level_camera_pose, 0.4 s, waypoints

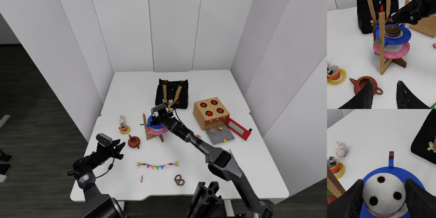R -56 732 631, -44 51 74, 87 1 50, 47. L -228 707 432, 46 44 77, 86 1 -51, 26. Camera 961, -1 73 68, 100 2 0
R486683408456551574587501550047 L443677358546544577586501449026

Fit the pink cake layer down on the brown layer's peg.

R485689414458552575587500548037 L443677358546544577586501449027
